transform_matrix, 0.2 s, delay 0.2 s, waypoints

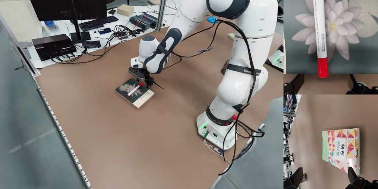R 349 -821 168, 28 76 -58, -20 -54 -82, 87. L 475 629 8, 0 0 -100, 98 18 0, 84. Camera -56 1151 773, 46 -46 -76, -63 -77 8
right matrix: 0.938 -0.202 0.282 0.349 -0.347 -0.543 0.765 -0.821 -0.001 -0.815 -0.579 0.168; gripper: 0.087
left matrix: -0.176 0.984 -0.001 0.475 0.984 0.176 -0.002 0.629 -0.002 -0.001 -1.000 0.008; gripper: 0.084

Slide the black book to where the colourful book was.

right matrix: 0.937 -0.205 0.283 0.349 -0.349 -0.536 0.768 -0.821 -0.006 -0.819 -0.574 0.167; gripper: 0.088
left matrix: -0.170 0.985 0.001 0.464 0.985 0.170 0.000 0.683 -0.001 0.001 -1.000 0.008
